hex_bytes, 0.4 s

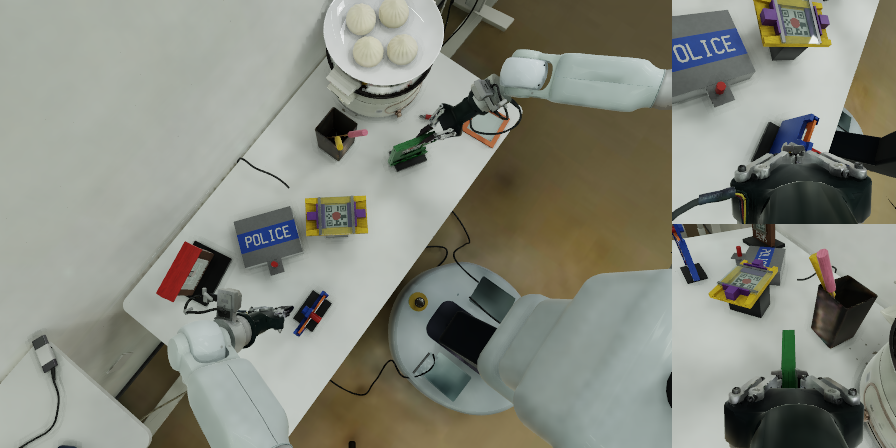R 221 1043 405, -66 70 -26, -36 0 93, 18. L -108 997 -37, 46 87 20, 89 -43 -16, 0. Camera 1176, 0 99 17, 100 0 0

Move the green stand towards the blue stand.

96879C6CD8457EF7C6FFF800800800800800800FFF
